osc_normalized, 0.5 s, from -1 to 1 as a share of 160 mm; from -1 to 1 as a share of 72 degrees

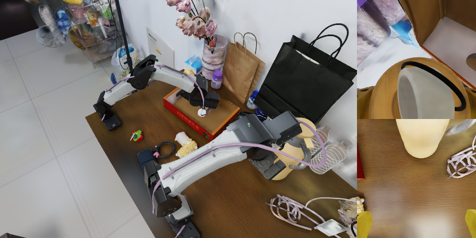R 275 -359 308, 45 1 -89, -3 -100 -2, 94. L 428 141 124, 53 76 -38, -71 16 -68, 82. Camera -99 -452 909, 35 47 -81, 80 -59 0

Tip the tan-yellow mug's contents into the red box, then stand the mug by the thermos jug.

[0.000, 0.000, 0.000, 0.000, 0.000, 0.000, -1.00, -0.103, -0.106, 0.031, -0.244, -0.021, 0.076, -0.43]
